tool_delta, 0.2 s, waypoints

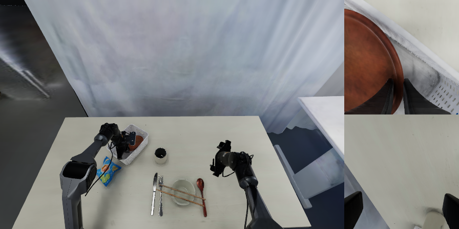R 235 753 392, -10 85 51, -40 44 -81, 86. L -228 890 499, 23 97 7, 4 7 -100, 9. Camera 955, 2 75 66, 100 -3 0

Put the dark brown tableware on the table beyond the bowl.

R500500500500500500500 L502498485497500498491
